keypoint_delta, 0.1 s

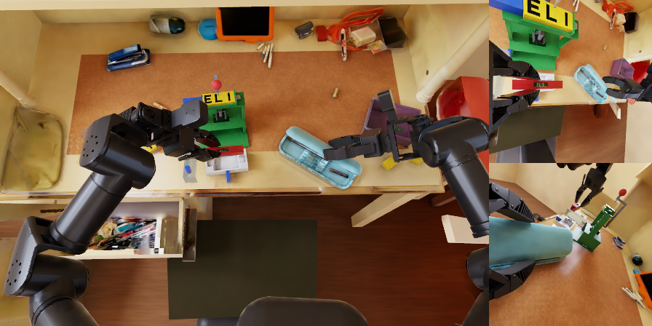R 218 914 355, -88 47 2, 39 70 60, 72. L -76 850 332, 60 80 5, 9 0 -100, 19. Camera 974, 0 94 33, 100 0 0

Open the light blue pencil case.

R502501503501500502496496494 L500500500498500519502500481
